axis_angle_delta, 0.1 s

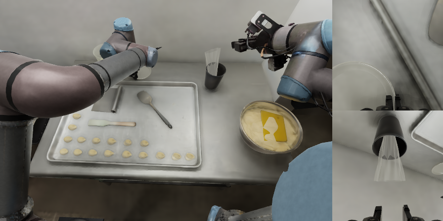R 662 -252 319, 70 41 -59, -50 87 1, 30. L 760 197 15, 0 0 -100, -87 50 0, 5. Camera 87 -8 752, 53 3 -85, 4 -100 -1

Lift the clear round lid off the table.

right position: 0.0 0.0 0.0
left position: 0.1 0.0 4.7; rotation: -0.46 -0.05 -0.89 0.7; gripper: 0.0
